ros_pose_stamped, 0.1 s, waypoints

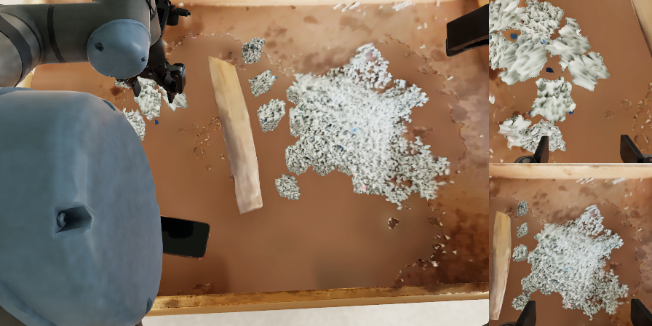R 380 -307 433, 49 0 -87, 1 -100 1, 88. L 573 134 108, 0 0 -100, -28 -96 0, 69. Camera 67 6 767, 46 -6 -89, -7 -100 3
right_pose: {position: {x: 0.3797, y: -0.3072, z: 0.4329}, orientation: {x: 0.968, y: 0.008, z: 0.251, w: 0.004}}
right_gripper: {position: 0.0876}
left_pose: {position: {x: 0.5734, y: 0.1339, z: 0.1080}, orientation: {x: -0.990, y: 0.140, z: 0.001, w: 0.001}}
left_gripper: {position: 0.0686}

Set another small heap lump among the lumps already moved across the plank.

left_pose: {position: {x: 0.5924, y: 0.1664, z: 0.1077}, orientation: {x: -0.971, y: 0.238, z: -0.001, w: 0.002}}
left_gripper: {position: 0.0682}
